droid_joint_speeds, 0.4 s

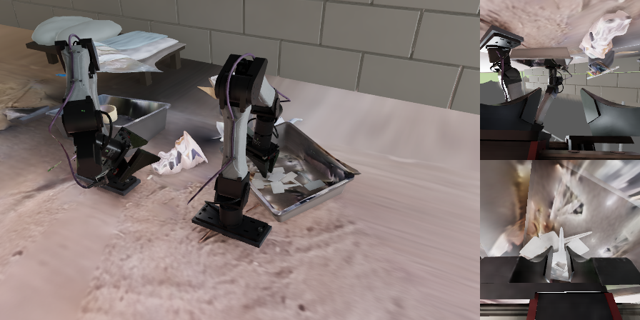R joints 6 97 53 -43 -8 -73, 270 -209 42, 3 14 -99, 98 -18 0, 28. L joints -136 77 49 -82 -44 68, 2 35 197, 65 -34 -68, 51 86 6, 87. Camera -699 -635 790, 73 39 -56, 47 -88 -1

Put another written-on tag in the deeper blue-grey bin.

[0.00, 0.00, 0.00, 0.00, 0.00, 0.00, 0.66, 0.00, 0.00, 0.00, 0.00, 0.00, 0.00, 0.00]
